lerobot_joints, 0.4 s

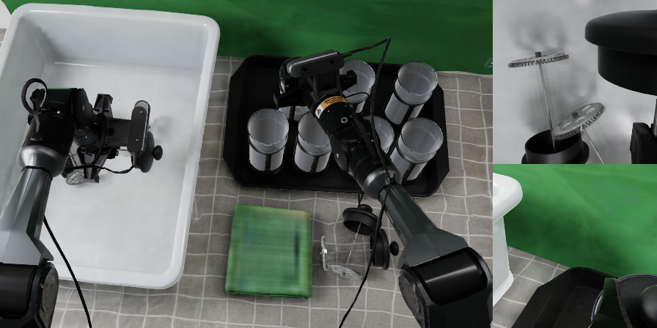R joints 23 129 -103 -2 -1 3, 603 -27 161, 85 38 -36, 40 -91 0, 46. L joints 1 109 -93 -6 66 95, 429 287 127, 21 -8 -98, -98 3 -21, 4. Camera 14 21 1014, 42 3 -91, 8 -100 0
{"right_j1.pos": 23.2, "right_j2.pos": 129.2, "right_j3.pos": -103.5, "right_j4.pos": -2.1, "right_j5.pos": -1.4, "right_j6.pos": 2.5, "right_grip.pos": 46, "left_j1.pos": 0.8, "left_j2.pos": 108.7, "left_j3.pos": -93.1, "left_j4.pos": -5.7, "left_j5.pos": 65.8, "left_j6.pos": 94.9, "left_grip.pos": 4}

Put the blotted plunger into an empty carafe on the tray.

{"right_j1.pos": 22.6, "right_j2.pos": 120.3, "right_j3.pos": -93.4, "right_j4.pos": -3.6, "right_j5.pos": -5.2, "right_j6.pos": 5.4, "right_grip.pos": 47, "left_j1.pos": -1.0, "left_j2.pos": 103.2, "left_j3.pos": -96.2, "left_j4.pos": -12.1, "left_j5.pos": 66.4, "left_j6.pos": 96.3, "left_grip.pos": 0}
